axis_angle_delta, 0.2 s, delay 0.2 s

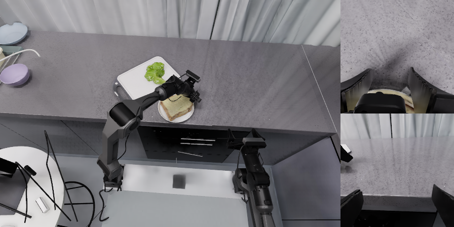R 180 -269 57, 97 10 -21, 9 -100 -4, 100. L 387 -51 35, 41 -36 -84, -68 -74 -2, 57. Camera -180 24 815, 49 3 -87, 7 -100 0

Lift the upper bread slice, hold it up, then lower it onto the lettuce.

left position: -0.1 0.2 0.5; rotation: -0.48 -0.88 0.08 0.8; gripper: 5.6
